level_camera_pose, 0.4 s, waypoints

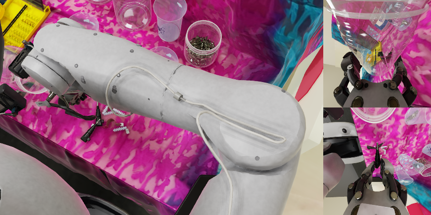R -178 750 283, -11 99 11, 53 -4 85, 15. L -367 842 385, 40 10 91, 50 81 -31, 98. Camera 946, 0 95 32, 100 0 0
R455688321489599511553496585015 L408711346540510591550581469098

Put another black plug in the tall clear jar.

R436691331487598515572499570000 L408711346540510591550581469057
